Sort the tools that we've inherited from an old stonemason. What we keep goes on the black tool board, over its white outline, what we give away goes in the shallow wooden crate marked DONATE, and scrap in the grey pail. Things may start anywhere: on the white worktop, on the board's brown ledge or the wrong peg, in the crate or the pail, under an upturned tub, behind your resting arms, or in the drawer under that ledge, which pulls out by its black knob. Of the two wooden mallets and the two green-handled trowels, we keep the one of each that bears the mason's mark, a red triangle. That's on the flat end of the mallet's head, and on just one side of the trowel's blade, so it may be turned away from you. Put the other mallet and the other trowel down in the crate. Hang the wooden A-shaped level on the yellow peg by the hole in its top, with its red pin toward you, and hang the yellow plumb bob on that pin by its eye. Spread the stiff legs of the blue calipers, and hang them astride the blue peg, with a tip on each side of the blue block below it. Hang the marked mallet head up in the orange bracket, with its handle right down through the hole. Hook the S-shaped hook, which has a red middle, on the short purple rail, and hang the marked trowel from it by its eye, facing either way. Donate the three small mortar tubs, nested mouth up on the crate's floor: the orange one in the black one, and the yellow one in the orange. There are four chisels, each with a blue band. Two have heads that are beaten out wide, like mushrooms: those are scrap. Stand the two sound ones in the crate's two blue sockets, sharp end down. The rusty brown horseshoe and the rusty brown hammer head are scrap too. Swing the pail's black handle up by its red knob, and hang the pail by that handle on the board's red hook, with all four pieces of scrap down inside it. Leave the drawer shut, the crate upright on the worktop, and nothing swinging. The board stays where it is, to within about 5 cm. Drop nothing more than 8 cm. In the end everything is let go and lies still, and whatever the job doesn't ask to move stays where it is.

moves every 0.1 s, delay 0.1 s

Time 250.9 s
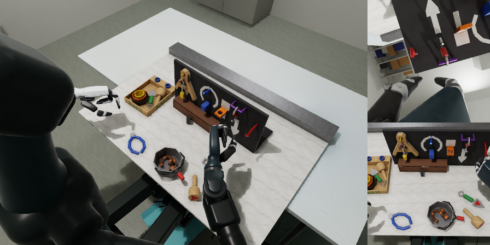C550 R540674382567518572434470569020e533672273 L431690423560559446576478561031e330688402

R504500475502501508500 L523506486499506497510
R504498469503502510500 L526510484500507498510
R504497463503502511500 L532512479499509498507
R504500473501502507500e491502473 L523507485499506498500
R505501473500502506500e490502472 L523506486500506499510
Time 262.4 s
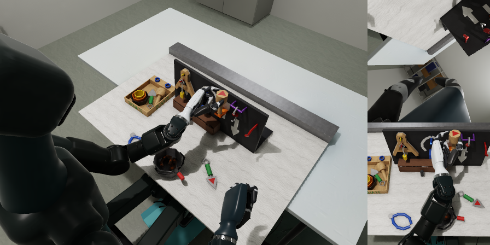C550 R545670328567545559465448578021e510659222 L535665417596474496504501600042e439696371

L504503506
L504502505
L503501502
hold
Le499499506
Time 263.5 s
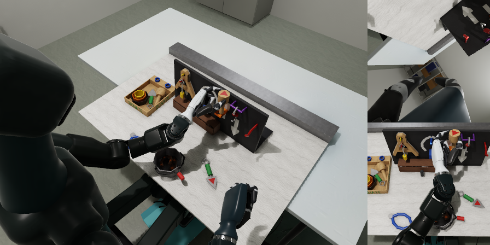C550 R545670328567545559465448578021e510659222 L536667419596474496504500600042e439695375

L497502503500500502490
L498504503
L500504500
L501504499
L501504499e498500506
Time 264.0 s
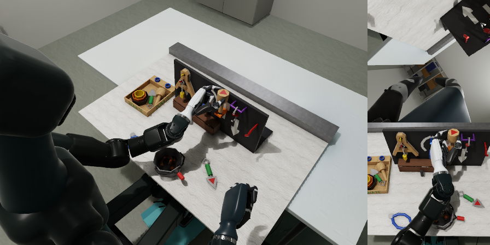C550 R545670328567545559465448578021e510659222 L536667420597475497503499600042e438695376

L500503499e498500506
L499502500
hold
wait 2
L499501501
L498501501
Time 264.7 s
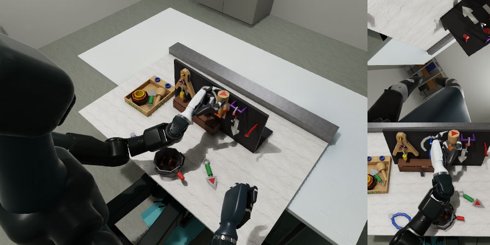C550 R545670328567545559465448578021e510659222 L536668420597475496504500600042e438695378

L500504504
L502507506
L502510509e498497512
L501509509e497497513
L501505507
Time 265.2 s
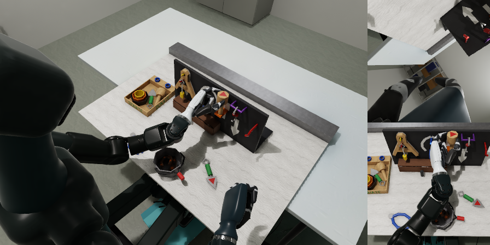C550 R545670328567545559465448578021e510659222 L536670422597474496504501600042e437695379

L501507503
L500506499
L500507499
L500508498
L500509498e496501506
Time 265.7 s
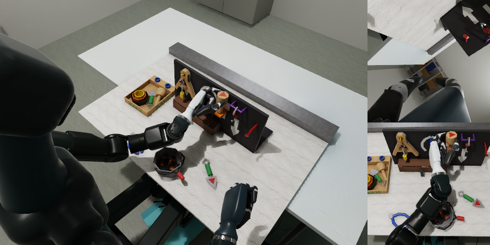C550 R545670328567545559465448578021e510659222 L536672423597475496504500600042e437694381

L499509499e497501506
L501505498
L501502499
hold
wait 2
L500507499
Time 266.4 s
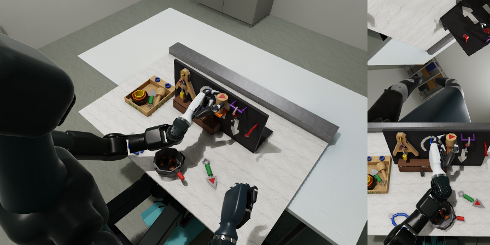C550 R545670328567545559465448578021e510659222 L536674423597475497504500600042e436694382

L500514499
L500512500
L500514501
L500512501
L499514501e498500505
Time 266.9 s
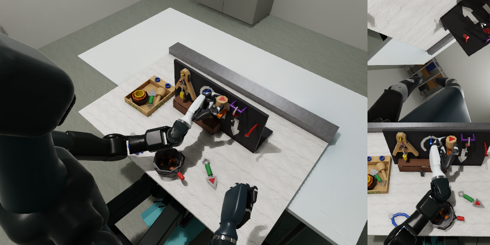C550 R545670328567545559465448578021e510659222 L536678423597474495505500600042e436695382

L499512501e498499506
L501508499
L500507500
L500507501
L500508501
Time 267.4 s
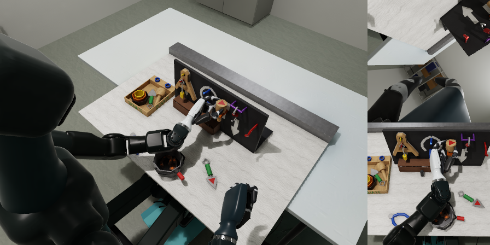C550 R545670328567545559465448578021e510659222 L536683422597475496504500600042e435695383

L500508501
L500507501
L500506502
L499503502
L499503502
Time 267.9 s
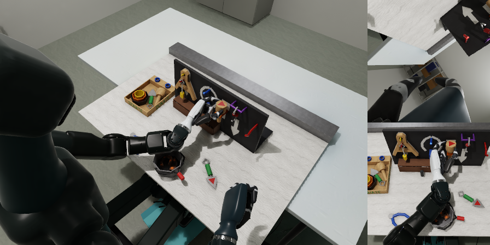C550 R545670328567545559465448578021e510659222 L536684422596474495505500600042e435695383

L499503502
L500502501
hold
L500502501
L499502501
L500501501
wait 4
L500500500501500500528
L500500500501500500528
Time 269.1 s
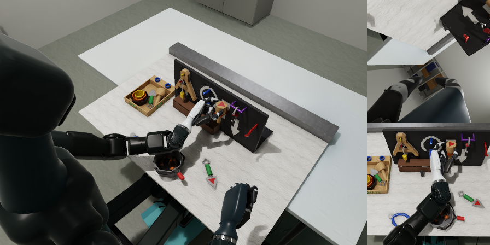C550 R545670328567545559465448578021e510659222 L536685422597475496504500600042e436695383

L500500500500500500523
L500499499500501499507
L500498500500501499505
L500499500500500500505
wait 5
L488503501
L477506502
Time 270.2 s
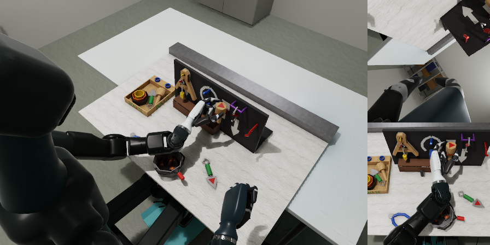C550 R545670328567545559465448578022e510659222 L536685422597475496504500600059e434696383

L470510502
L469515500500501501500
L476512492502506505500
L482510486505511508500
L487508482508514509496
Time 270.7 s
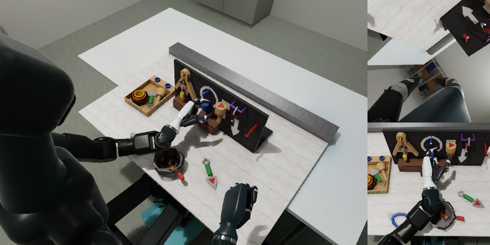C550 R545670328567545559465448578022e510659222 L525687422597479490509498600059e423704386

L489510481510514510500
L492511480511514511500
L495511479511513511500
L498511480512513511495
L500511480512513511495e491487524
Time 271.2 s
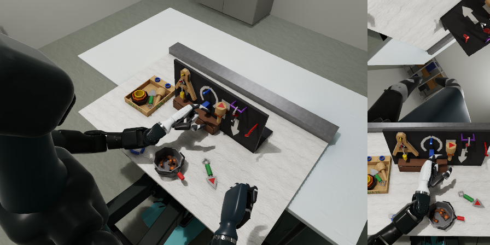C550 R545670328567545559465448578022e510659222 L521692413594499466534487593059e412705396

L501509481513513511494
L502507480513513511500
L503508480513513511500
L503508480513513511500
L503508481513513511494
